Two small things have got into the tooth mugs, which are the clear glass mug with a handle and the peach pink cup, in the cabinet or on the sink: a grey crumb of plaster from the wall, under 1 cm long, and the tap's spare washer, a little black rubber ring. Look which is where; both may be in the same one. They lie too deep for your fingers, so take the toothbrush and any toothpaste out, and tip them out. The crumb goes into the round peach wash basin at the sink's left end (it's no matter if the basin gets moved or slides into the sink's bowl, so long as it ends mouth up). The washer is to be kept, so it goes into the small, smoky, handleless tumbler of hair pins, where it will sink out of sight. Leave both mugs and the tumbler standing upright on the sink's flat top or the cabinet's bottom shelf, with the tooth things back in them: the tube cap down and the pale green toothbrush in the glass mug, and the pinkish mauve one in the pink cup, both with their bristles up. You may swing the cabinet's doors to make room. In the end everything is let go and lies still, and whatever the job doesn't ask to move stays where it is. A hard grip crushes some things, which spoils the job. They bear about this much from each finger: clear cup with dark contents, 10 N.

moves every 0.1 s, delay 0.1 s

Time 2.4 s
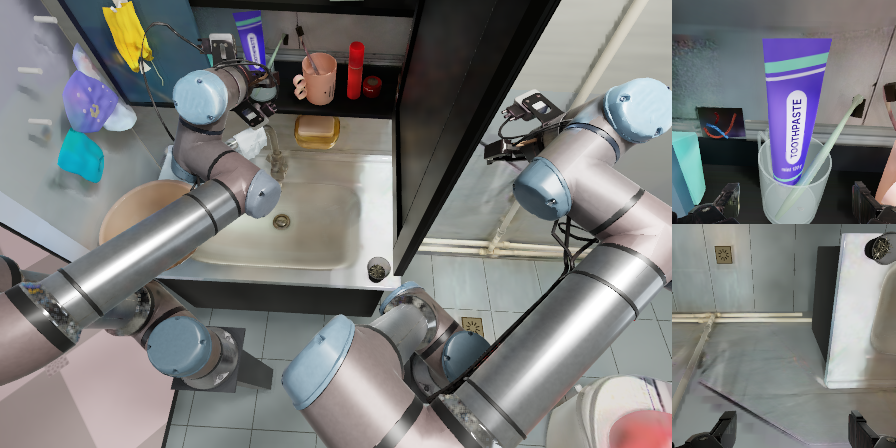C562 R593647365500589546400497506087 L454644425508554584600496493088

L500501502
hold
hold
hold
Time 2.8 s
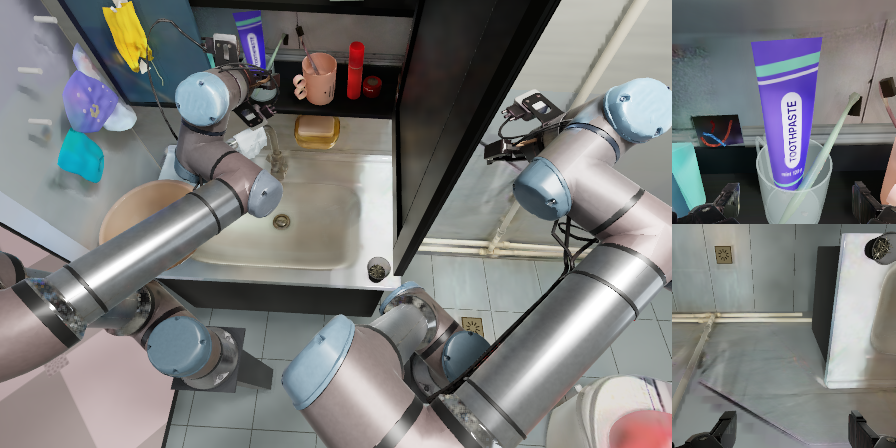C562 R593647365500589546400497506087 L454644426507553585600500491088

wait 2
L501505506
L501509511
L502514518
L502518524
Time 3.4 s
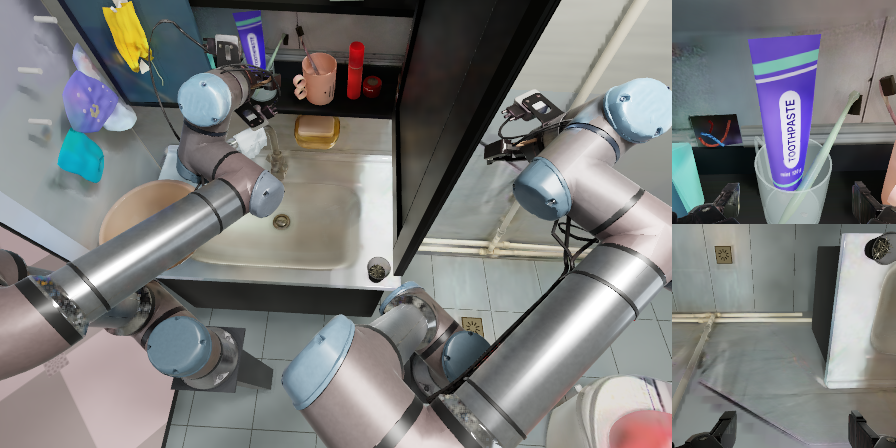C562 R593647365500589546400497506087 L454645427507553585600501491088

L503518528
L503519530
L502518529
L502516528
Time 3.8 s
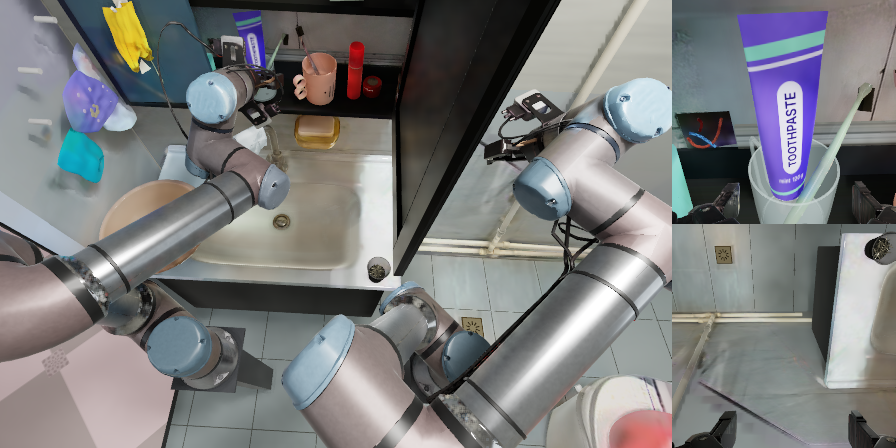C562 R593647365500589546400497506087 L455650434507553585600501491088

L502514524
L502512521
L501508515
L500504509
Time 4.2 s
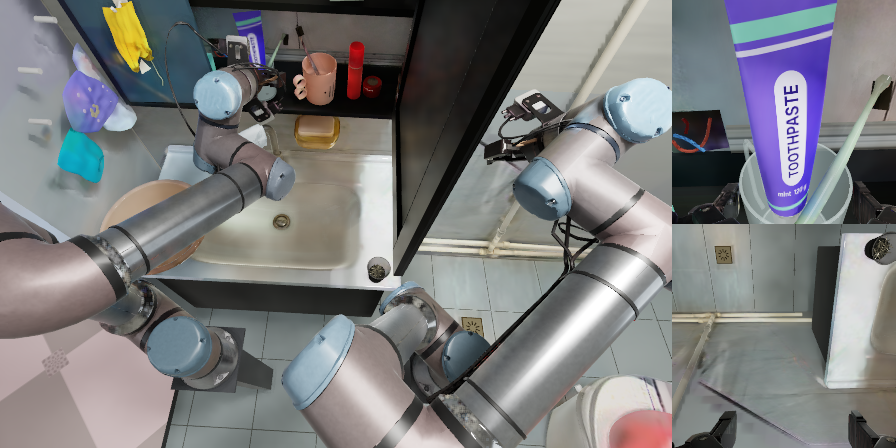C562 R593647365500589546400497506087 L455653439507553585600501491088

L500501505500500499460
L500499502500500499460
L500499501500500499460
hold
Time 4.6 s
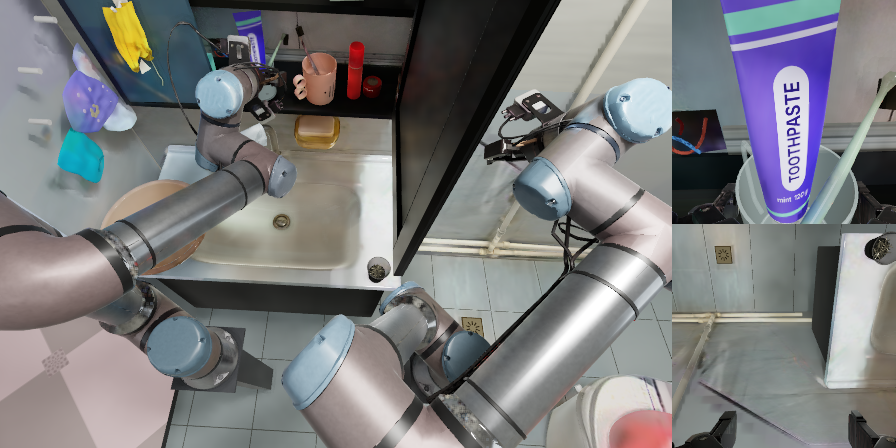C562 R593647365500589546400497506087 L455654441507553585600501491084

L499499501500500500460
L499499501500500500460
L499497501500500500460
L500495501
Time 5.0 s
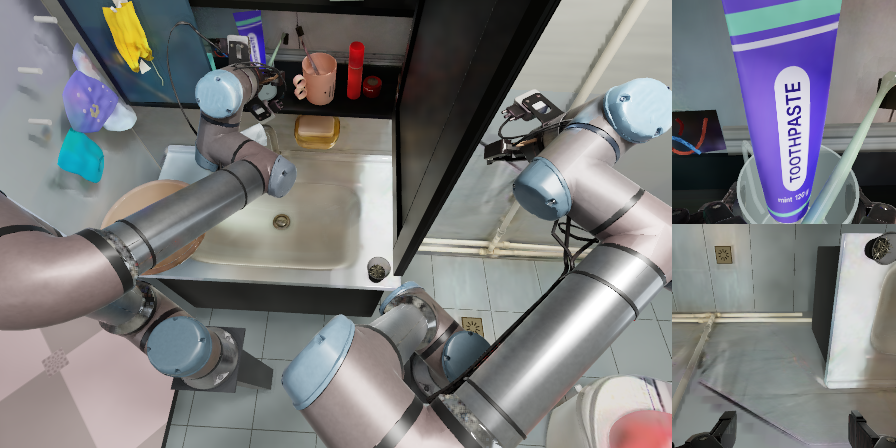C562 R593647365500589546400497506087 L455654441507553585600500491079

L500493500
L500492500
L500493500
L500494499
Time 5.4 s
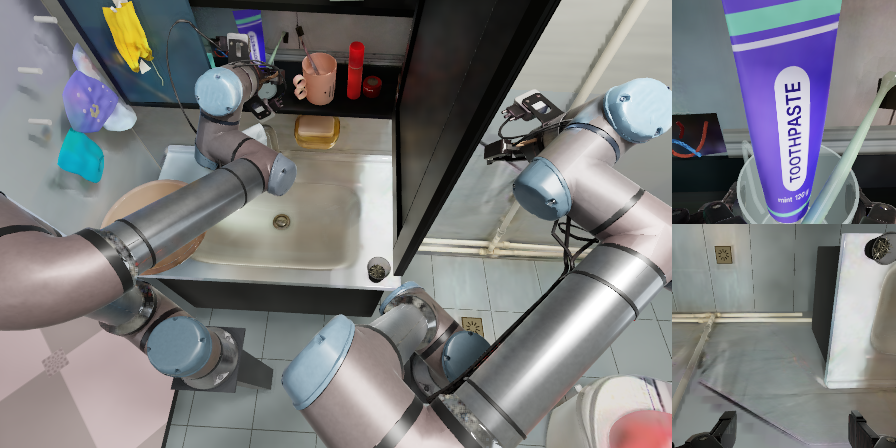C562 R593647365500589546400497506087 L455653441507553585600501491079

L500496499
L500497499
L500498500
hold
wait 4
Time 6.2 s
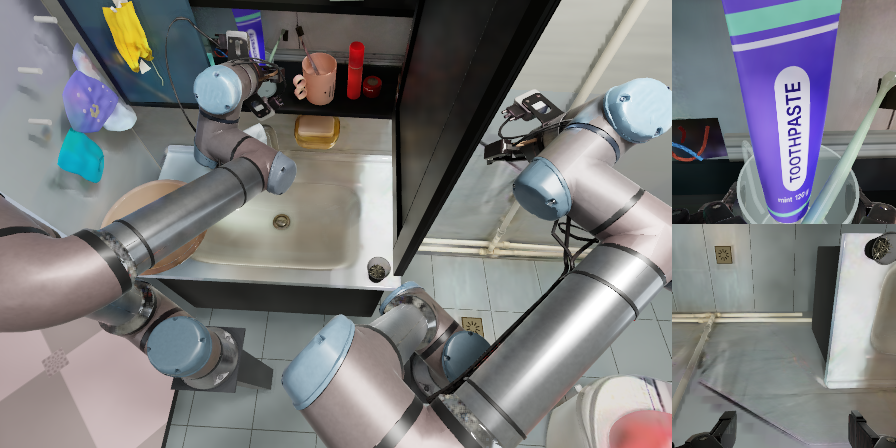C562 R593647365500589546400497506087 L455652441507553585600500491079

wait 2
L499500491
L499499482
L500500467
L501500456
L505501444
L509502436
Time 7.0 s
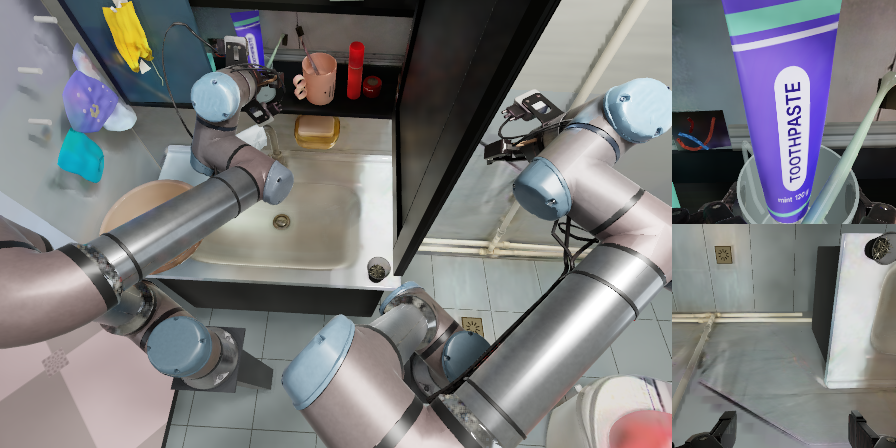C562 R593647365500589546400497506087 L455651434507553585600500491079

L516506433499501500490
L522510431
L532520436499503500490
L540529441500505500490
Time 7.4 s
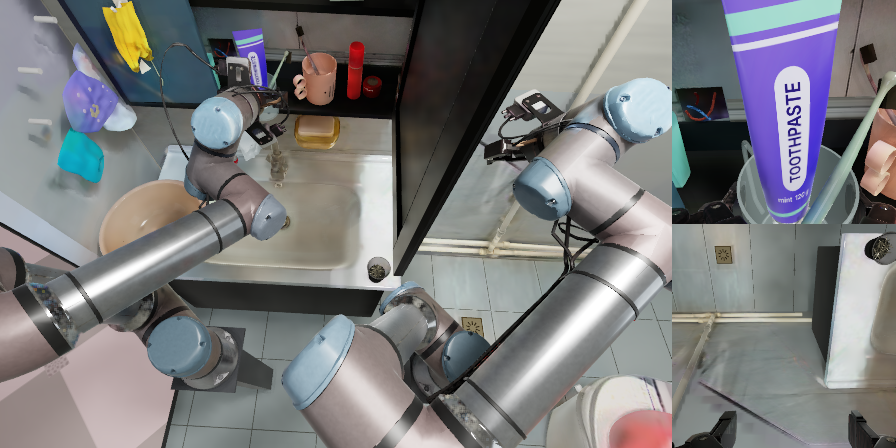C562 R593647365500589546400497506087 L460652417508553584600500490079

L549543452500507500490
L555554461500508500490
L559564472500509500490
L561572480500509500490
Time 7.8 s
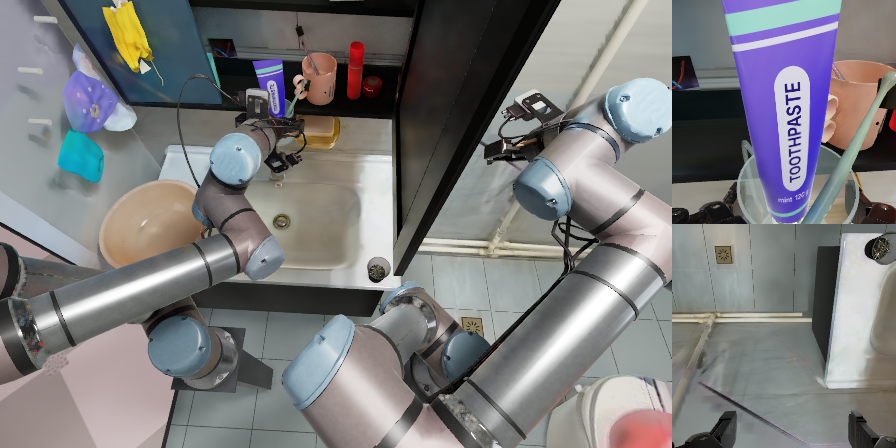C562 R593647365500589546400497506087 L472663406513553584599500485079

L562577486500509500490
L563579489500509500490
L563579490500509500490
L563579489500509500490
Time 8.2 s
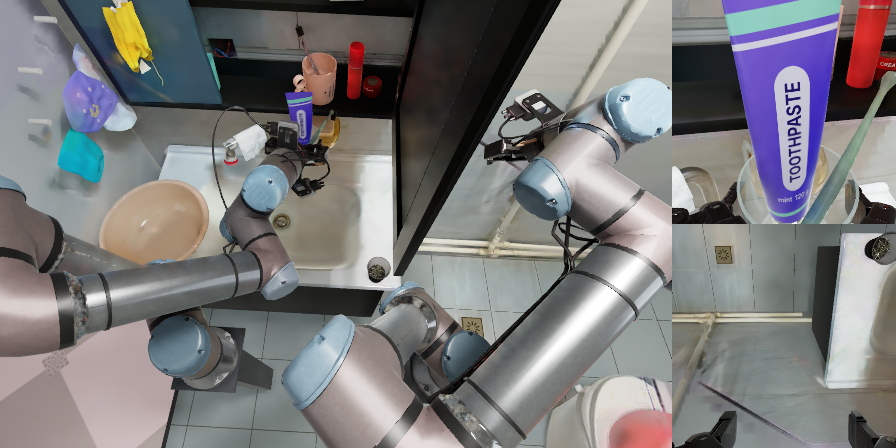C562 R593647365500589546400497506087 L486678403519553583598500478079

L562579489500509500490
L562579489500509501490
L561578489500509501490
L561577489500509501490
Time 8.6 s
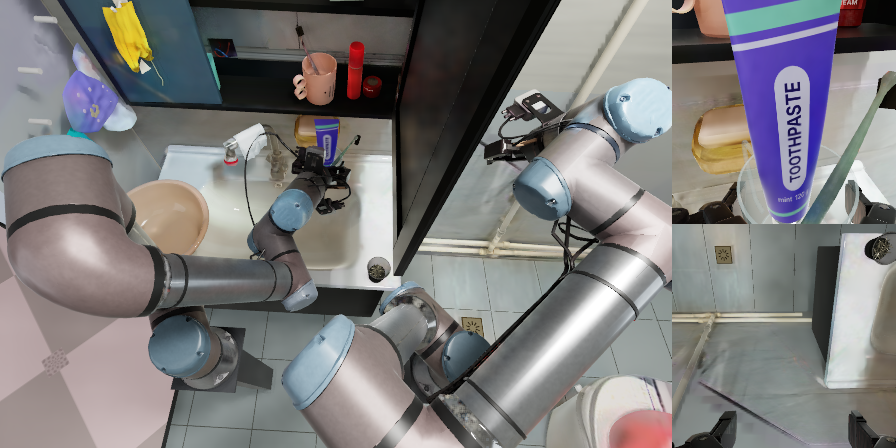C562 R593647365500589546400497506087 L503699401526553581595500470079

L561572490500508500490
L560567490500508500490
L558560491500507500490
L557554492499506500490
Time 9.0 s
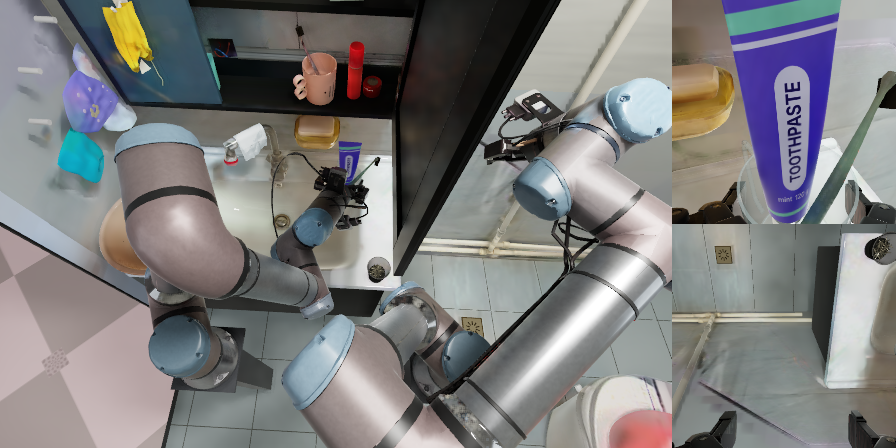C562 R593647365500589546400497506087 L516714399530553579593500464079

L552549493499505500490
L549545494499504500490
L541540495
L535536496
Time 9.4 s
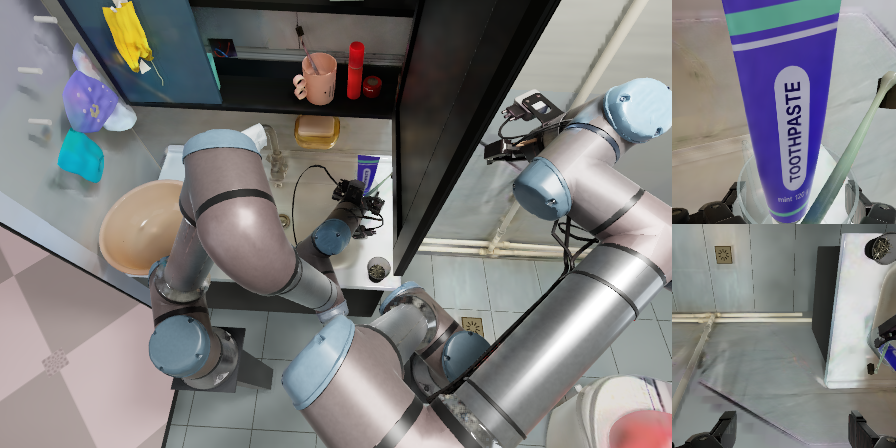C562 R593647365500589546400497506087 L529726398534553578592500460079

L525530497
L517526498
L509519499
L503514499
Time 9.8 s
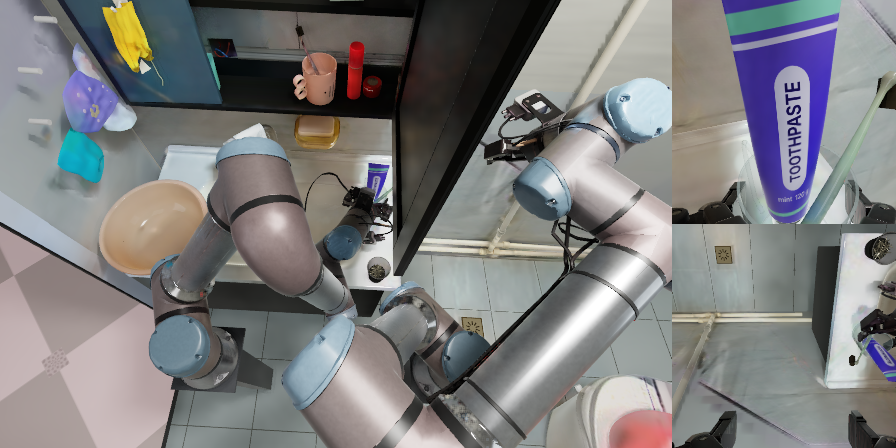C562 R593647365500589546400497506087 L536733397535553577591500459079

L500508499
L499504499
L499502500500500500514
L499501500500500500509
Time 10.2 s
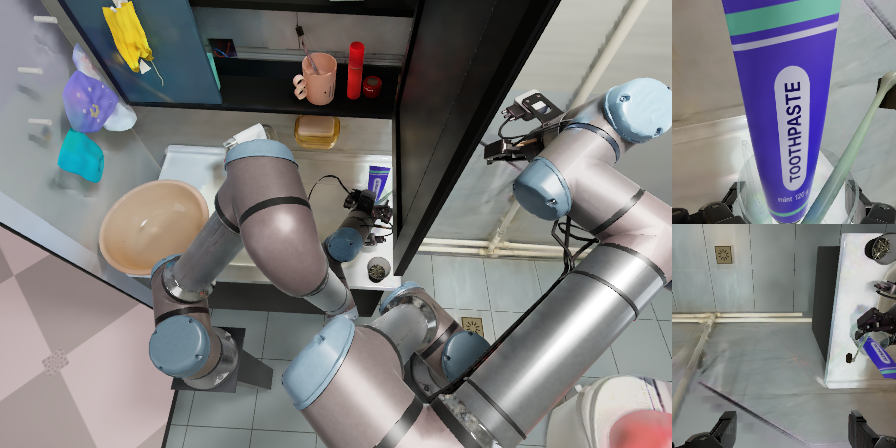C562 R593647365500589546400497506087 L536735397535553577591500459079

L499501500500500500509
L499502500500500501509
L499502500500500501509
L499502500
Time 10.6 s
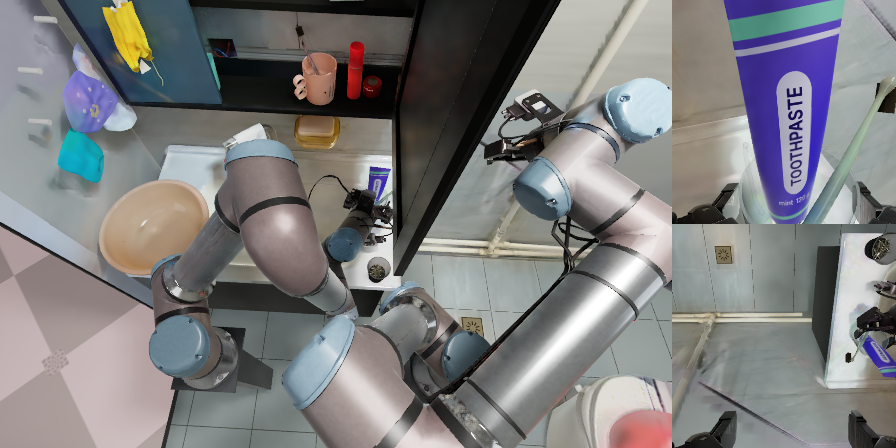C562 R593647365500589546400497506087 L536735397535553577591500459088

L499502500
hold
hold
hold
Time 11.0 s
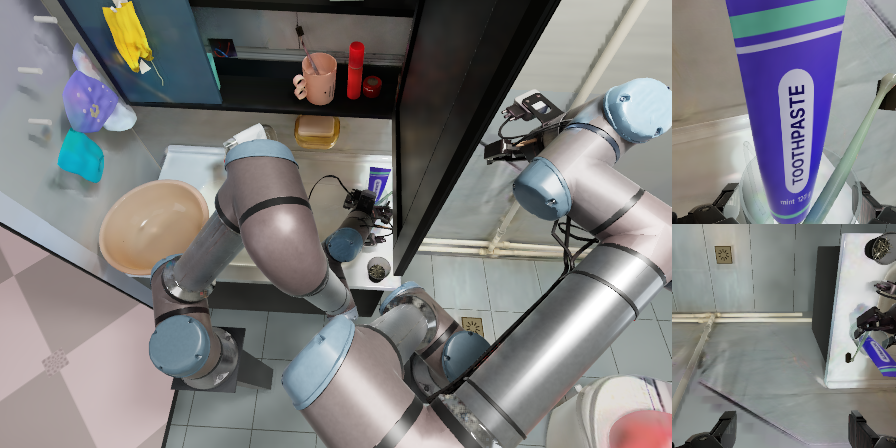C562 R593647365500589546400497506087 L536736397534553577591501459088

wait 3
L497493492
L493486485
L487475475
L482465468
L473454471501503499500
L465446477501505498500
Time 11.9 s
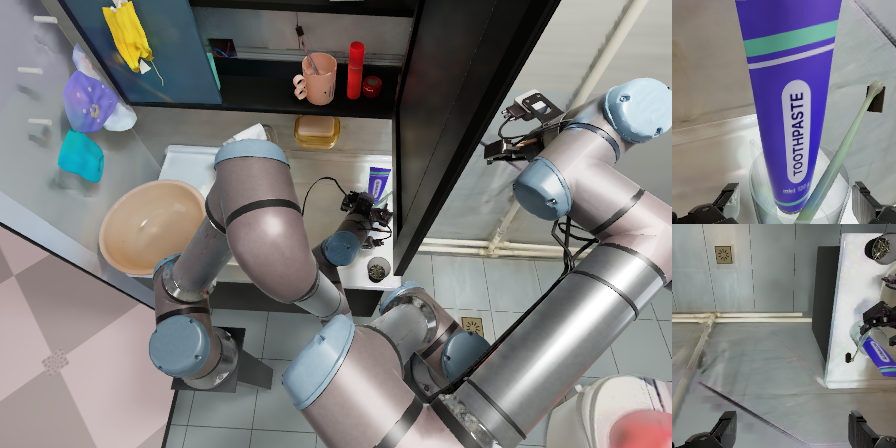C562 R593647365500589546400497506087 L533730391534553577591501459088

L454437494502509498460
L446431509502513497460
L439426522503516497460
L436422530503518497490
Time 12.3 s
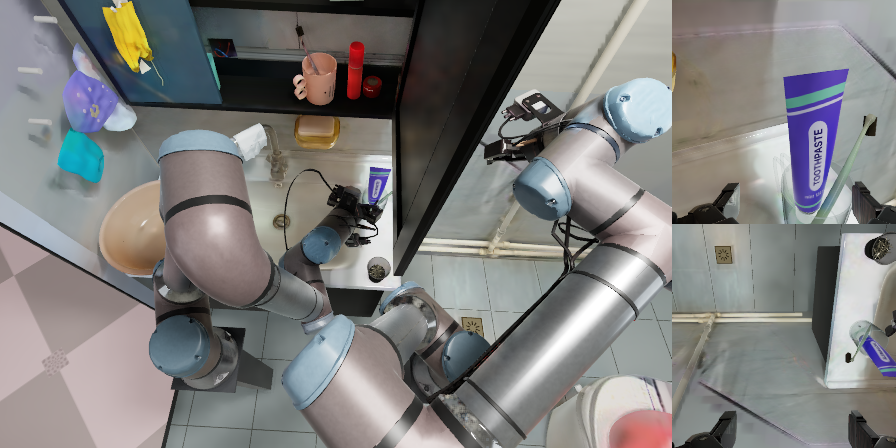C562 R593647365500589546400497506087 L523717389540552575588500453082

L435419532503518497466
L436417532503518497480
L437416532503517498494
L438415531503517498495
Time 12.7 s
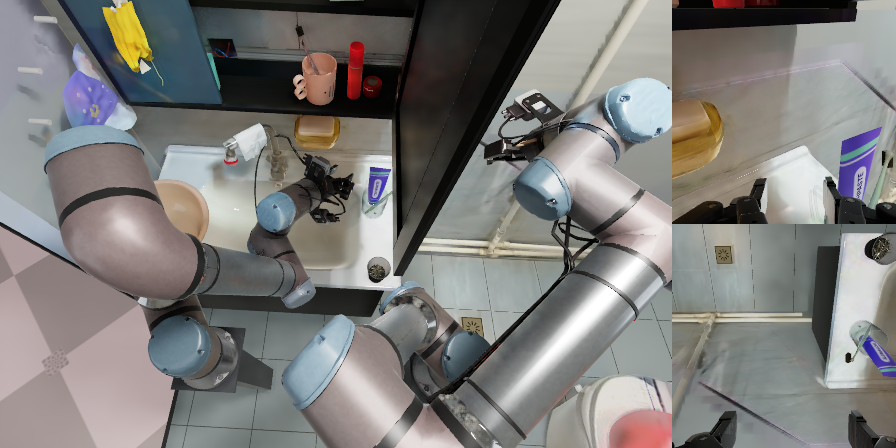C562 R593647365500589546400497506087 L506696398553550568579499439044

L438415532503517498500
L438415532503517498500
L437415533503518497500
L436416534503518497500
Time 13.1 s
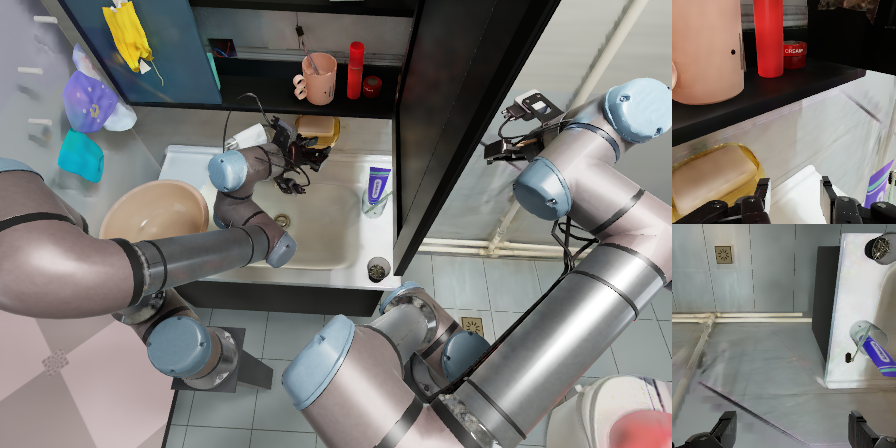C562 R593647365500589546400497506087 L493679405562548562571499430043

L438418536503518497500
L439420536503517497500
L450430536503516498500
L460441536502514498500
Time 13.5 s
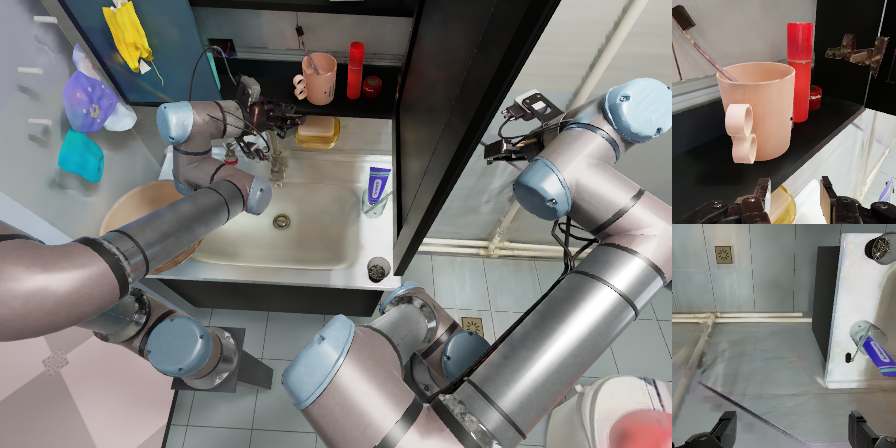C562 R593647365500589546400497506087 L479660413571546553560500420043

L478461530502510498500
L493477526501507499500
L502490516501504499500
L506499509
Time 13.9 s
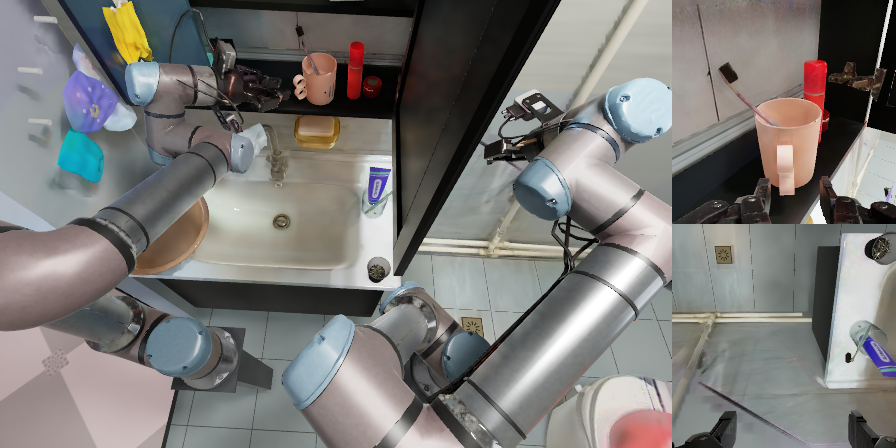C562 R593647365500589546400497506087 L472650421576544547552500415043

L505501504
L504501501
L503500500
L502499500
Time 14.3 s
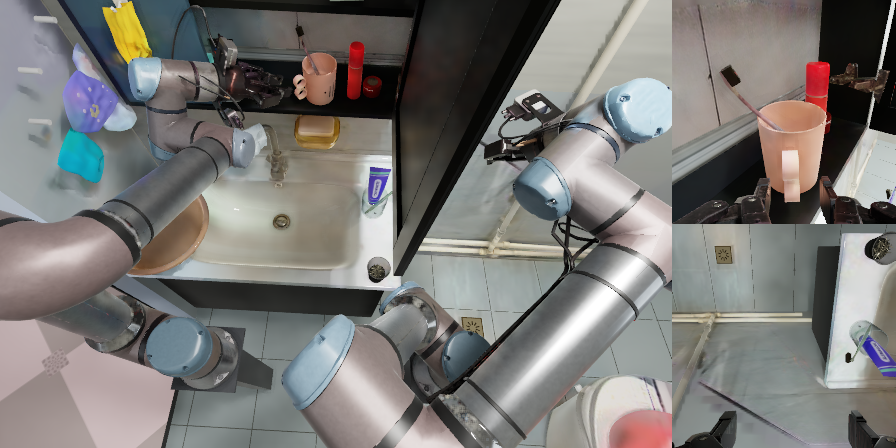C562 R593647365500589546400497506087 L473650423577544546551500414043

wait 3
L505502503
L508505507500502500500
L514509511500503500500
L518512514500504500500
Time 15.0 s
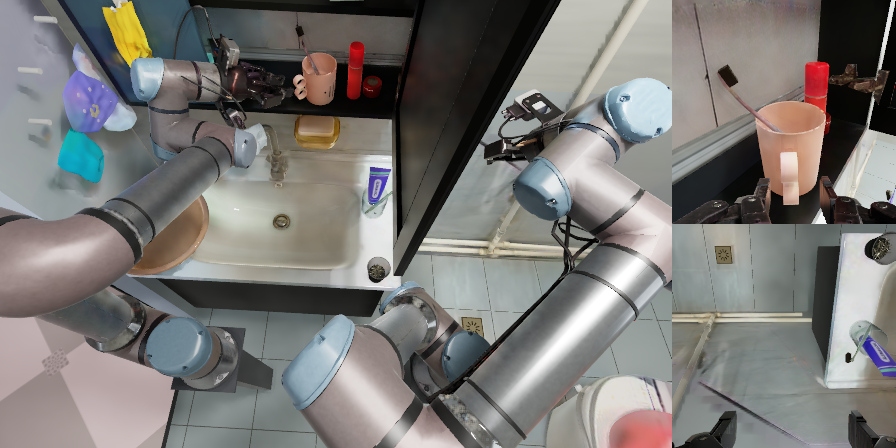C562 R593647365500589546400497506087 L475651424578544545550500414043

L521513514500503500500
L523513514
L520511512
L516509509
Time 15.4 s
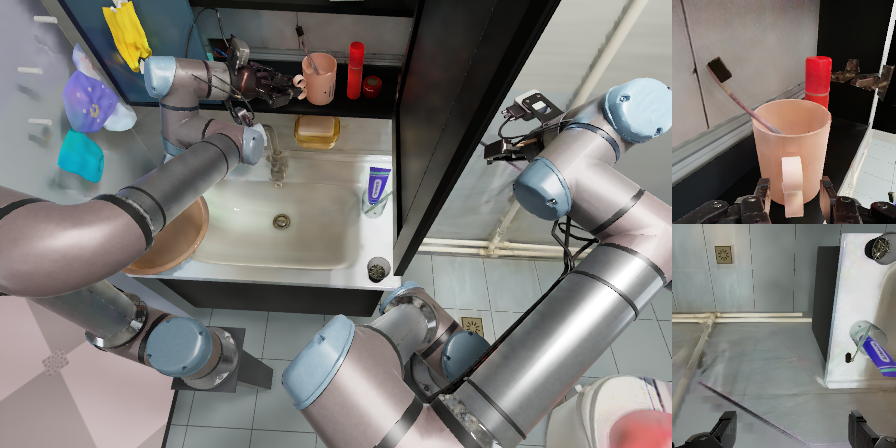C562 R593647365500589546400497506087 L480654427579544543548500412043

L509505506
L504502503
L501500501500500500460
L500500501500500500460
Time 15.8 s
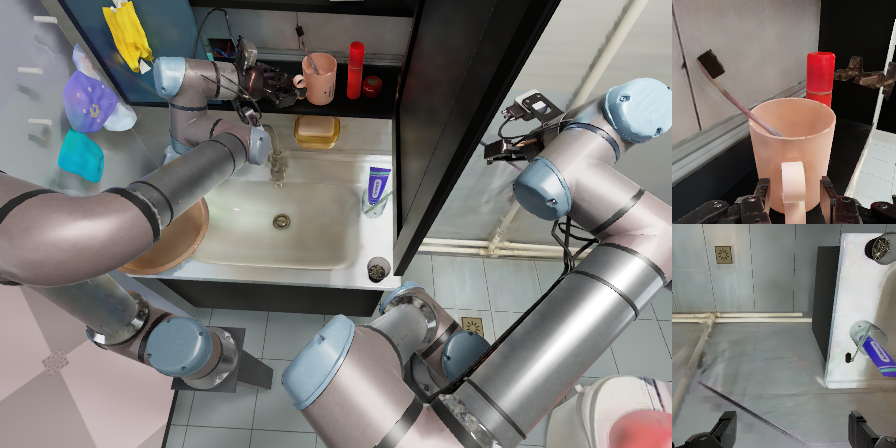C562 R593647365500589546400497506087 L482655428579544543548500412043

L500500500500500500460
hold
L500500500500500500470
L500500500500500500483
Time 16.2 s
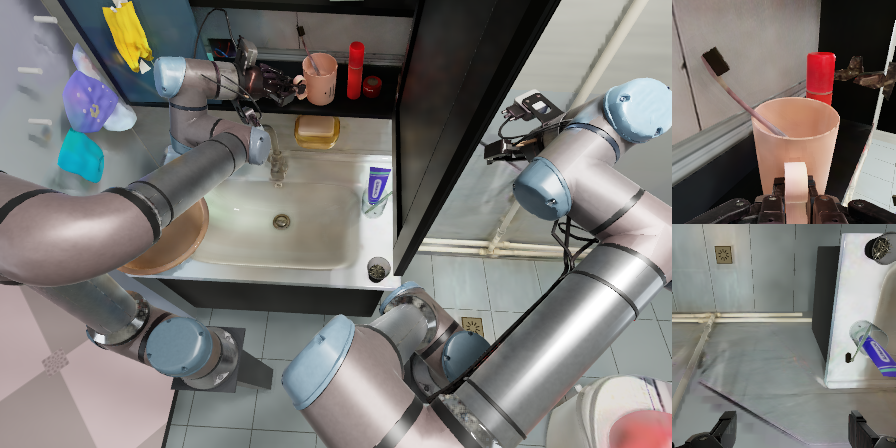C562 R593647365500589546400497506087 L482655428579544543548500412018

L500498500500500500483
L500495500500500500483
L500494500
L500492500
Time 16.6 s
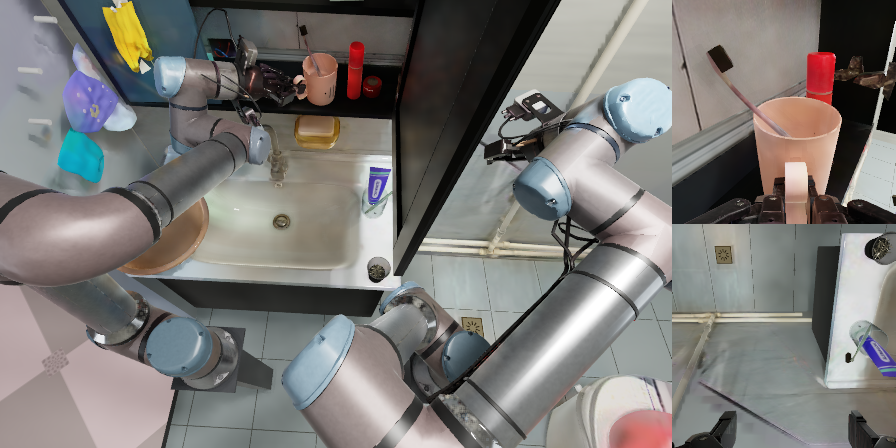C562 R593647365500589546400497506087 L482655428579544543548500412018

L500493500
L500494500
L500496500
L500497500
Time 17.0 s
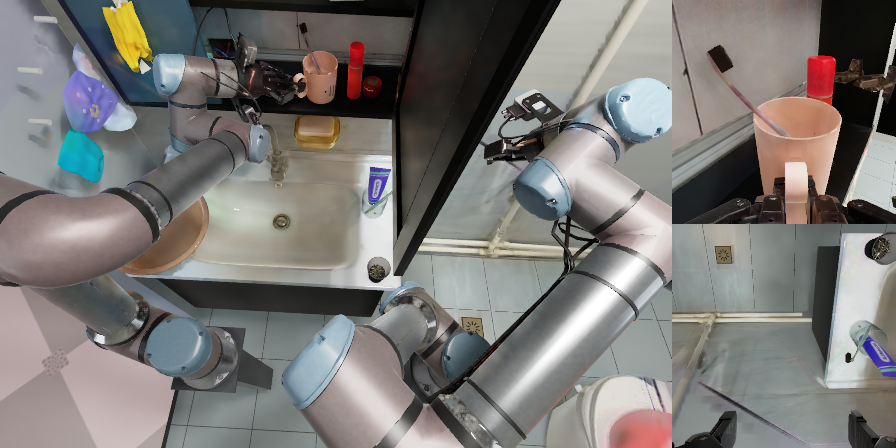C562 R593647365500589546400497506087 L482653428579544543548500412018

L499498500
L499498499
hold
hold
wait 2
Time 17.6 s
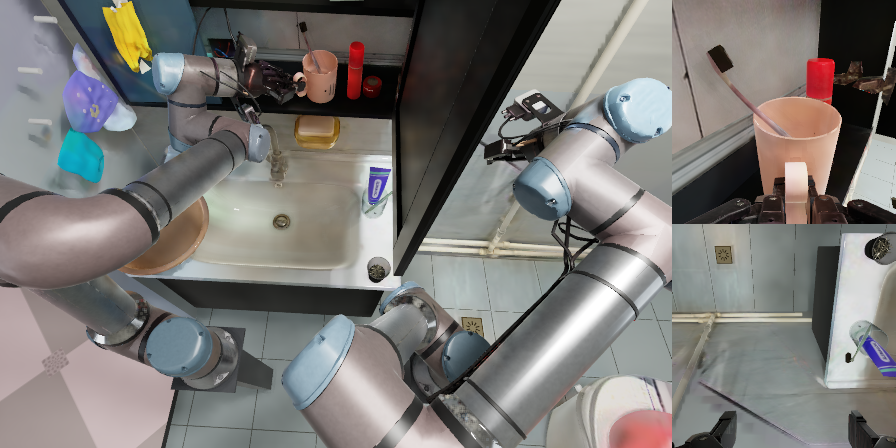C562 R593647365500589546400497506087 L482653428579544543548500412018

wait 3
L499500491
L497499481
L495498464
L494497450500501500490
L494499435500503501490
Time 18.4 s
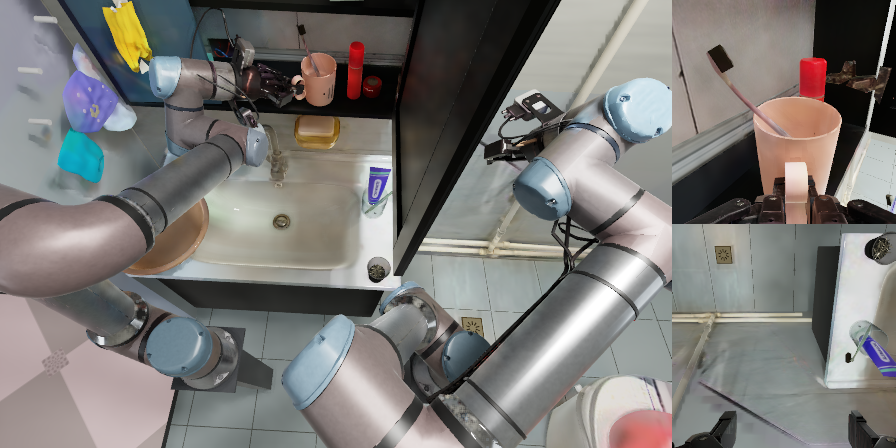C562 R593647365500589546400497506087 L481652422579544543548500412018

L494501425499504501490
L497510420499506501490
L499520419499508501490
L505538423499511501490
